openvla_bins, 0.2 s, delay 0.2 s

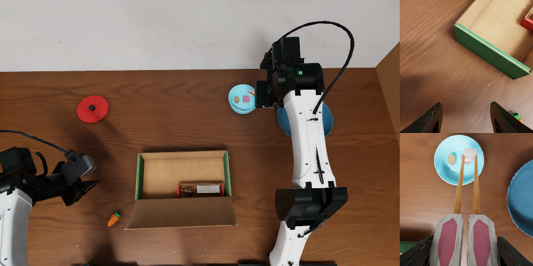R 195 -99 762, -1 4 100, 100 -1 1, 50. L -305 127 745, 51 -4 86, 61 72 -33, 39. Camera 896, 1 -41 -91

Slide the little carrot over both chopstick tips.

126 127 128 128 127 128 131 128 128 128 128 128 128 110
